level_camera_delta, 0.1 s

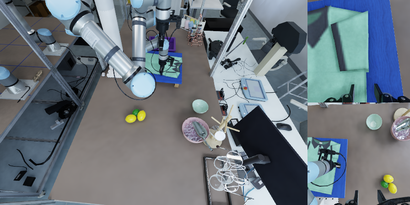R 51 477 759, 0 100 0, -7 0 -100, 42. L 88 882 972, 0 100 1, -25 1 -97, 42. Camera 1000, 1 82 57, 100 -1 0

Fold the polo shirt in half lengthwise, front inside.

R500500500500500500500 L498505499500500500501
